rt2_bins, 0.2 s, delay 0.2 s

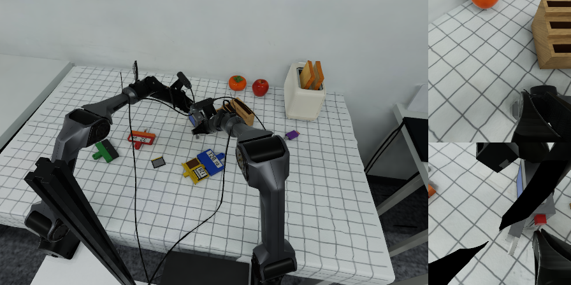R 463 -39 67, 51 41 -76, 63 -78 0, 0. L 559 32 84, 44 -55 -71, -78 -62 0, 20. Camera -158 -172 766, 61 9 -78, 16 -99 1

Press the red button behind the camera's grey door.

0 132 130 128 128 129 127 255 128 127 130 128 126 127 255
